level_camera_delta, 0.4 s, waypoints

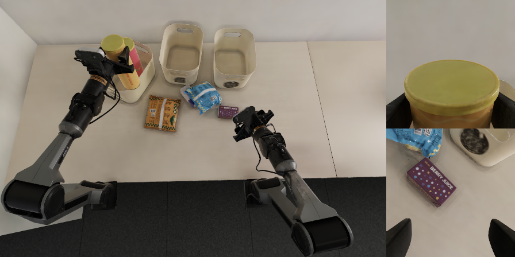R 214 780 283, -9 77 63, 79 -33 52, 75. L -244 578 450, 18 18 97, 98 -5 -18, 66. Camera 919, 1 95 30, 100 -1 0

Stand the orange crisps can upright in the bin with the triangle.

R484514523479479483499 L452507538511488505490
